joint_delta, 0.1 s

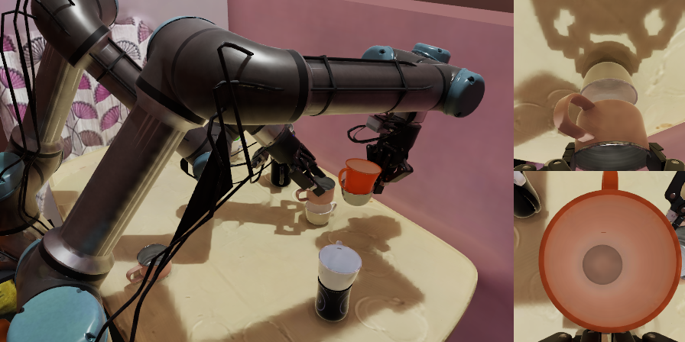R joints 80 -51 61 -84 -89 3, 694 -233 144, -25 6 -97, 23 97 0, 9. L joints 53 -60 109 -183 -98 8, 639 -110 111, 47 -52 -71, 74 67 0, 68. Camera 0 -677 655, 52 68 -52, 79 -61 0

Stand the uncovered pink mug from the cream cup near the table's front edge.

R500500500500500500491 L500497500503500500459
